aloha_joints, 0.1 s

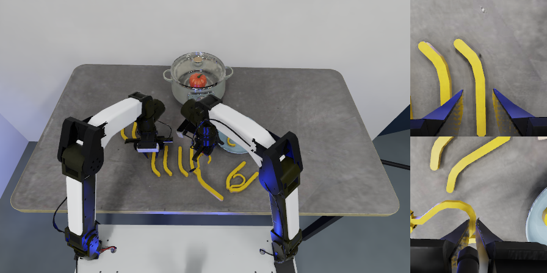R joints 41 112 101 -78 2 -17, 293 -62 112, -1 -2 -100, 86 -50 0, 6. L joints -24 119 95 -77 5 155, 318 143 50, -25 -1 -97, -3 100 0, 28. Camera -151 -42 852, 57 -1 -82, 0 -100 2
[-0.418, 2.085, 1.661, -1.338, 0.089, 2.707, 0.31, 0.708, 1.956, 1.761, -1.355, 0.042, -0.303, 0.06]

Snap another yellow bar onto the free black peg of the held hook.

[-0.417, 2.093, 1.662, -1.361, 0.090, 2.708, 0.32, 0.708, 1.957, 1.762, -1.357, 0.042, -0.303, 0.00]
